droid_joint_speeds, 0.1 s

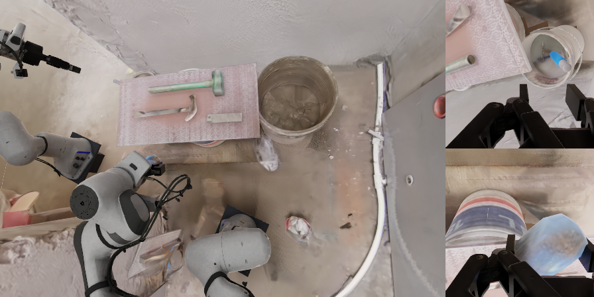R joints 36 -54 37 -158 28 126 27, 129 -115 418, 24 22 -94, -41 90 10, 69. L joints -27 -48 23 -160 -19 127 2, 350 349 438, 15 -57 -81, 7 82 -56, 48. Camera 225 -518 1149, 7 25 -97, 39 -90 -20

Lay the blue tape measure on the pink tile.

[-0.28, 0.40, 0.04, 0.13, -0.05, 0.28, -0.17, 0.67, 0.00, 0.00, 0.00, 0.00, 0.00, 0.00, 0.00, 0.46]
